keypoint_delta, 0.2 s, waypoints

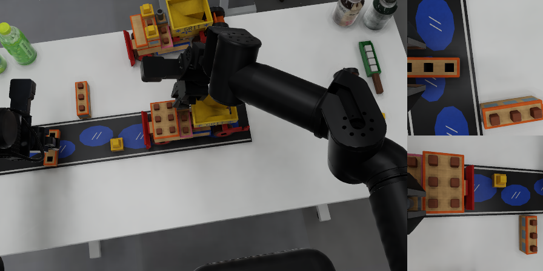R -60 983 410, -36 93 -4, -14 -1 99, 18. L -395 1051 315, 1 98 17, 100 -1 0, 46. Camera 1113, 0 95 31, 100 0 0

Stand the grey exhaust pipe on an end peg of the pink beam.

R501503499497500518502500482 L500500500496500500505500500
